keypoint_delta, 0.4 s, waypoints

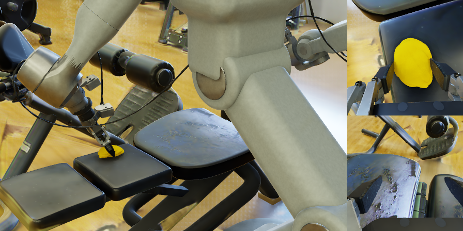R 220 548 1552, -65 56 51, 60 -4 80, 100. L -201 701 1314, 37 91 21, 49 1 -87, 56. Camera 720, 0 41 91, 100 0 0

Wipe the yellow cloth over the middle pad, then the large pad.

L543501448491500517512502481
